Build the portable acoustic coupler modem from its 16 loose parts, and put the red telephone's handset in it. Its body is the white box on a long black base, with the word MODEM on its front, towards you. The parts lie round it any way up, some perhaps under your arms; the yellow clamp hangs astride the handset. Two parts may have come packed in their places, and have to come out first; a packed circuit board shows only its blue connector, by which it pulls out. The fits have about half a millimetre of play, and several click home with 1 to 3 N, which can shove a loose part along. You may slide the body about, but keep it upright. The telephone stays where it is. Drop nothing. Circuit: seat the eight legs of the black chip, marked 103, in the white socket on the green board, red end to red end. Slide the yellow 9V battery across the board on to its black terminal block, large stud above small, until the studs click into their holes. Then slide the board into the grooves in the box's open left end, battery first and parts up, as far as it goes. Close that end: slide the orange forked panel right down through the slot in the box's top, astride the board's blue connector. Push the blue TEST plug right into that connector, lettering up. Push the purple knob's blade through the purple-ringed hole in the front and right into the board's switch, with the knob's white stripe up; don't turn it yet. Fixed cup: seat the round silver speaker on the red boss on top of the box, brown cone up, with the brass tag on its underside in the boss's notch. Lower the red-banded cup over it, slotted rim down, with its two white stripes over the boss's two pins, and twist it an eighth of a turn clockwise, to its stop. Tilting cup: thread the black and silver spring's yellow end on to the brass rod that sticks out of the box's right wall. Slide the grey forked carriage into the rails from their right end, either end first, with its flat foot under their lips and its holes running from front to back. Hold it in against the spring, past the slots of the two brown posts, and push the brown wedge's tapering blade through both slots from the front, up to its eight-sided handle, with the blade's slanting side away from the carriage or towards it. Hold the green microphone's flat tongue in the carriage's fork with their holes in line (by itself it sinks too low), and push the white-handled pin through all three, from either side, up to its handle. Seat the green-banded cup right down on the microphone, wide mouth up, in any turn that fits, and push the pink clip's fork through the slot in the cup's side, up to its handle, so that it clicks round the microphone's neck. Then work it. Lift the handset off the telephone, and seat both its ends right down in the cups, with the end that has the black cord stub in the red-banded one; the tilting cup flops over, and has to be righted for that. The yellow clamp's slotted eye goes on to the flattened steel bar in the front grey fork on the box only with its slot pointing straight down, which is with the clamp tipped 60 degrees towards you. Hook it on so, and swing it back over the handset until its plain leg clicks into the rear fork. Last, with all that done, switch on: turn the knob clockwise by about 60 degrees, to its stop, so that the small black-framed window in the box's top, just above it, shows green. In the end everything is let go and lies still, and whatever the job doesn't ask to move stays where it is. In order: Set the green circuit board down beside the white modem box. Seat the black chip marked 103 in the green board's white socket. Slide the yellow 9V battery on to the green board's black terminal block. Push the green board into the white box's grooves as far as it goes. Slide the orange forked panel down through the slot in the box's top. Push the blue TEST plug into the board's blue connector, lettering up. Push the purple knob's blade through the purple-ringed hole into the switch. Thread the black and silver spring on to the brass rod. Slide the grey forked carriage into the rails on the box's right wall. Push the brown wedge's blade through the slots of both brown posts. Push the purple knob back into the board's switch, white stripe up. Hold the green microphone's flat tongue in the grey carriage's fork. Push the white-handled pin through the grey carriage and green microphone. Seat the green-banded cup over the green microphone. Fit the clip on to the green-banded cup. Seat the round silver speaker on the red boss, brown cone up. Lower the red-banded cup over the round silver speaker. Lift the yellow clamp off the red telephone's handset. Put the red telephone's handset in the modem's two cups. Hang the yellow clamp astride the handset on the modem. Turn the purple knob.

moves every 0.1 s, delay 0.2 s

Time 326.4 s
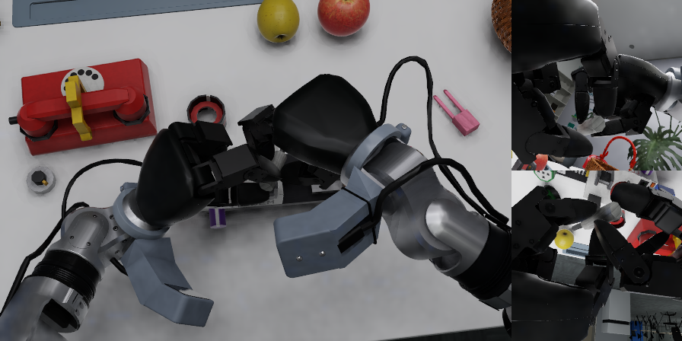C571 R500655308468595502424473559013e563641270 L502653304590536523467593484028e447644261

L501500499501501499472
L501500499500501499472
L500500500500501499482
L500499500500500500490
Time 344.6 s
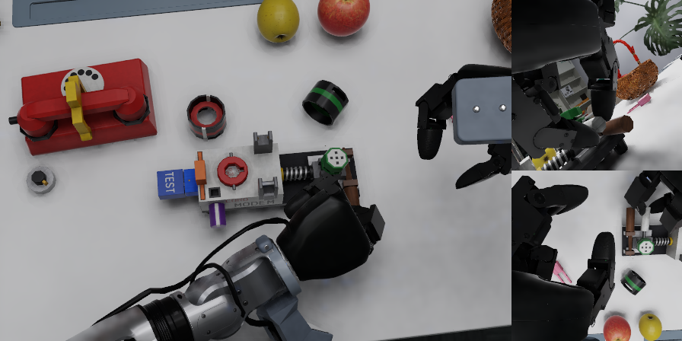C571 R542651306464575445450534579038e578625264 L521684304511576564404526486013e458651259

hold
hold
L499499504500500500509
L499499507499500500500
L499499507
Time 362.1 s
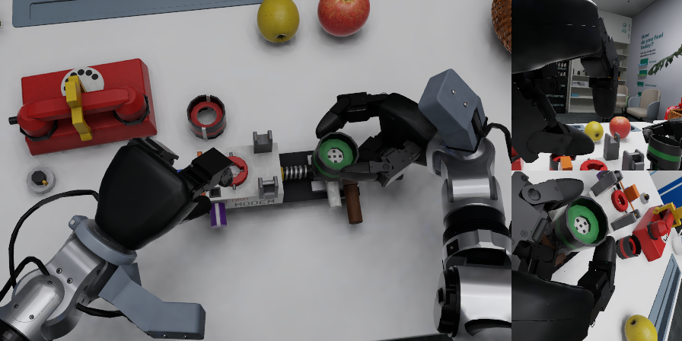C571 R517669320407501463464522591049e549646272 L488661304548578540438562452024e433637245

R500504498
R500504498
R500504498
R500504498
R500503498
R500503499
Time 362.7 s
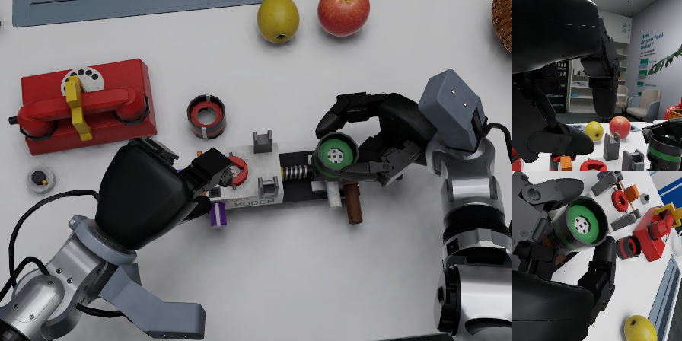C571 R517669320407501463464522591049e549646272 L488661304548578540438562452024e433637245

R500503499
R500503499
R500503499
R500503499
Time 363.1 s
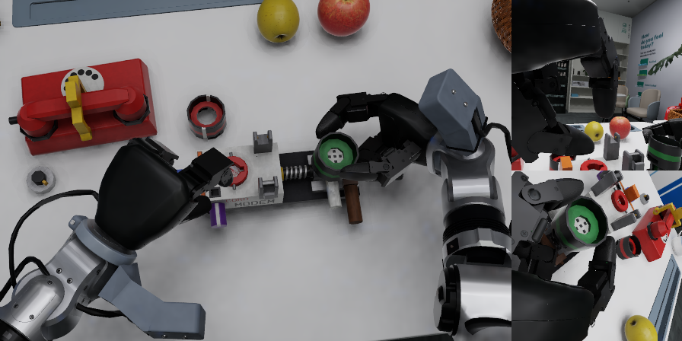C571 R517669320407501463464523590049e549646272 L488661304548578540438562452024e433637245

R500503499
R500503499
R500503499
R500501500500500499519
R499500500501499500519
R499500500501499500514
R499498501501499501510
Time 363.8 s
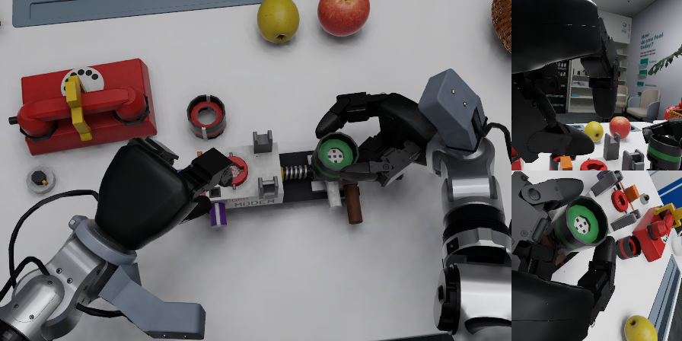C571 R517670320407502462464524590054e549646272 L488661304548578540438562452024e433637245

R504489506502500501507
R509483509502500501506
R511483509501506496505
R510485508501512491505
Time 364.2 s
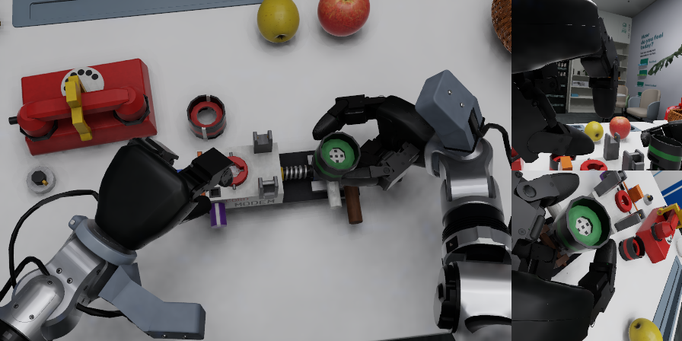C571 R518670320408502462463525590058e549646272 L488661304548578540438562452024e433637245

R509487507501515487505
R509489508501516486505
R513493508501516486505
R517496507500516485505
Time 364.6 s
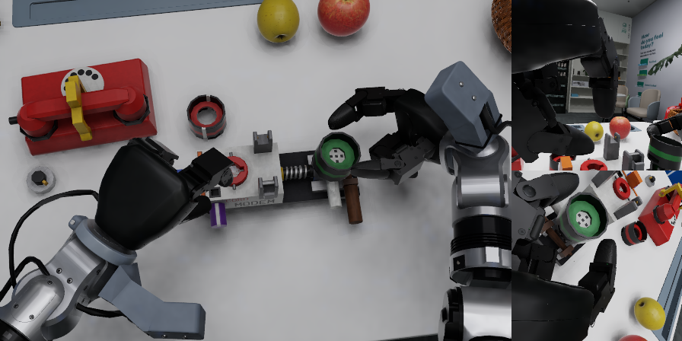C571 R521667323404514477481529594058e550649267 L488661304548578540438562452024e433637245

R523499508499517485500
R527502508499517485500
R533505509499517485500
R537506509500517484500
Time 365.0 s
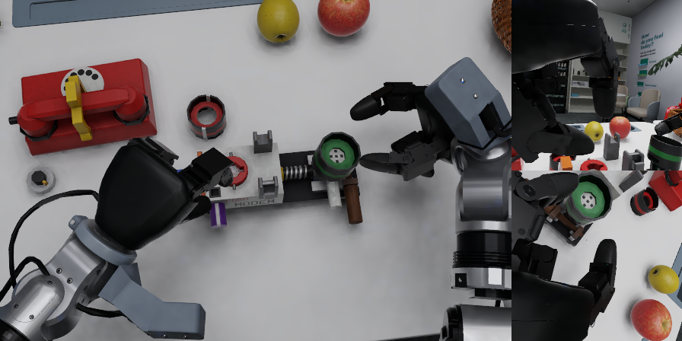C571 R528669326405532497508532594059e551651264 L488661304548578540438562452024e433637245

R541508510499517484500
R542509509499517484500
R530506506499512490500
R530506506500512490500
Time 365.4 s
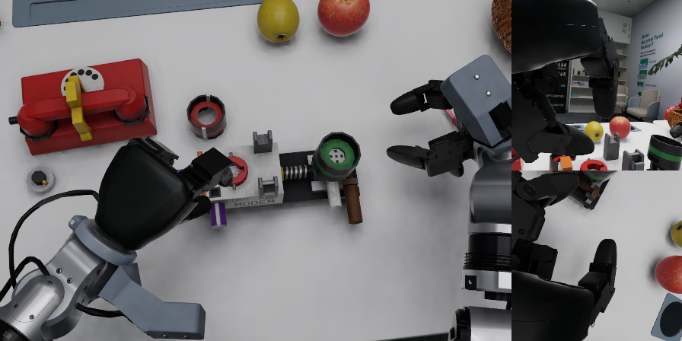C571 R539673330413547512529530591059e552650263 L488661304548578540438562452024e433637245

R534507509500514488500
R528505507500511490500
R528506507499511489500
R532507507499513488500
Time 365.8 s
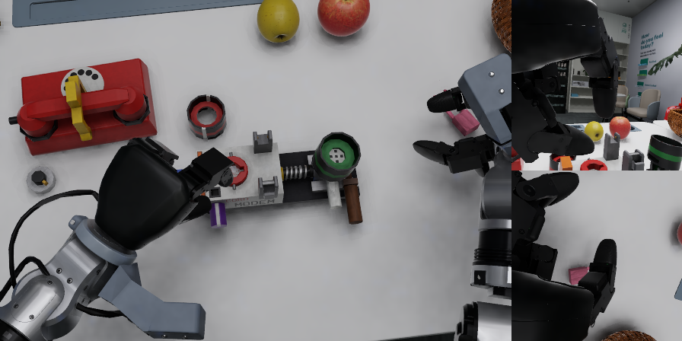C571 R550677333422558524546527585059e554649265 L488661304548578540438562452024e433637245

R527505506499511490500
R525505505499512489500
R524504506499512488500
R521504505500510490500
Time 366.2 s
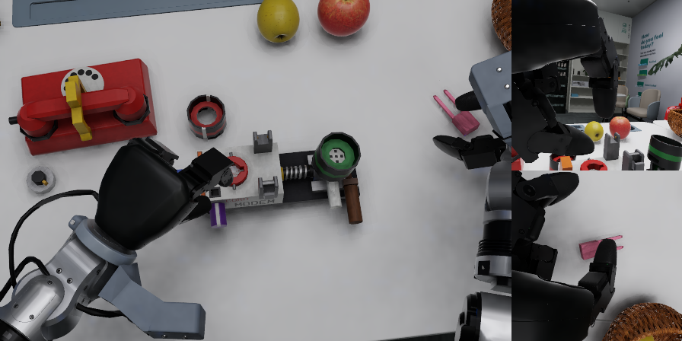C571 R558680335433567533560522577059e554648266 L488661304548578540438562452024e433637245

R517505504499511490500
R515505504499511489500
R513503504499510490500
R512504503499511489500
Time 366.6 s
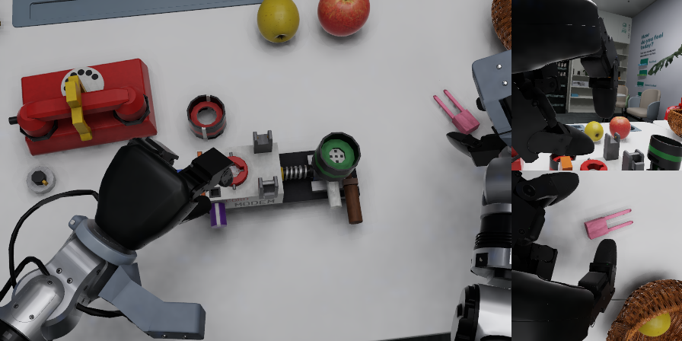C571 R563682337445573539570516569059e552648268 L488661304548578540438562452024e433637245

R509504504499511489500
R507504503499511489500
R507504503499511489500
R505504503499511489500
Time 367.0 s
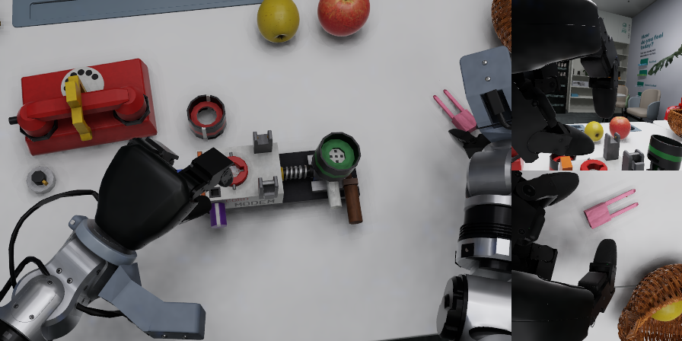C571 R566685338459579544580508560059e549647270 L488661304548578540438562452024e433637245

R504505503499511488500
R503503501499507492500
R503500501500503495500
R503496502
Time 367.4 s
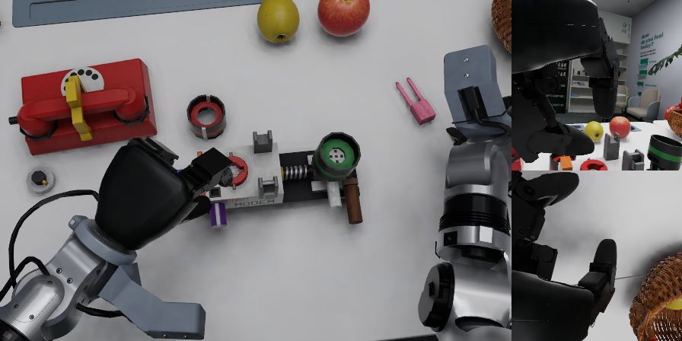C571 R567688339473584547587500549059e546646272 L488661304548578540438562452024e433637245

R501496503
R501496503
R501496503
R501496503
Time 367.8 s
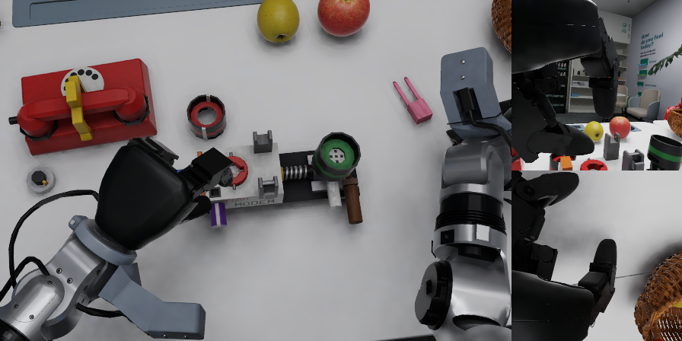C571 R568688338474584548588500548059e545646273 L488661304548578540438562452024e433637245

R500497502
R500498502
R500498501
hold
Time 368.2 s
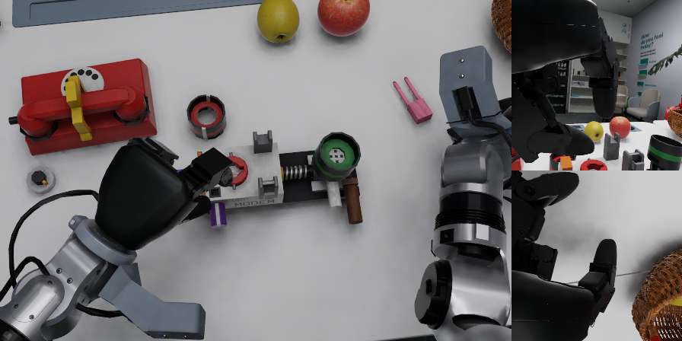C571 R568687339475584548588498548059e545646273 L488661304548578540438562452024e433637245

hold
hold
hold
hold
